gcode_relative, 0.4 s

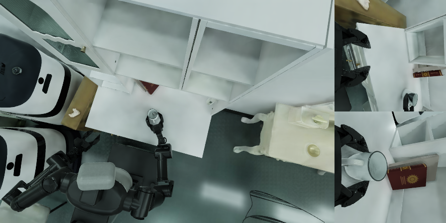R 519 -101 40, 79 52 -33, 55 -84 0, 82. L 255 279 91, 74 -20 -64, -26 -96 0, 55. Camera 337 -275 1533, 15 4 -99, 25 -97 0

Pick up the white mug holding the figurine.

T1 G91 G1 X-0.3 Y-10.7 Z30.1 A-5.5 B-1.7 C3.8 S66.1
T2 G91 G1 X0.0 Y0.0 Z0.0 A0.0 B0.0 C0.0 S55.5
